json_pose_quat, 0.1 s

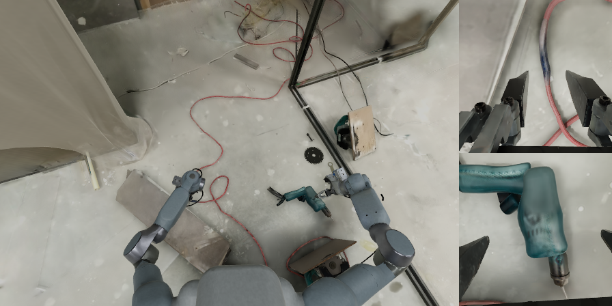R 498 -499 156, 17 18 -97, 38 -92 -11, 101. L 517 225 113, 6 16 -99, 96 -28 1, 36. Camera 78 17 1524, 45 -1 -90, -3 -100 0
{"right": {"position": [0.498, -0.499, 0.156], "rotation": [0.074, -0.974, -0.189, -0.099], "gripper": 0.101}, "left": {"position": [0.517, 0.225, 0.113], "rotation": [0.045, -0.797, -0.599, -0.070], "gripper": 0.036}}

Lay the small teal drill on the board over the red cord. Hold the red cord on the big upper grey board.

{"right": {"position": [0.497, -0.502, 0.156], "rotation": [0.069, -0.974, -0.192, -0.096]}, "left": {"position": [0.526, 0.238, 0.104], "rotation": [0.051, -0.796, -0.599, -0.073]}}
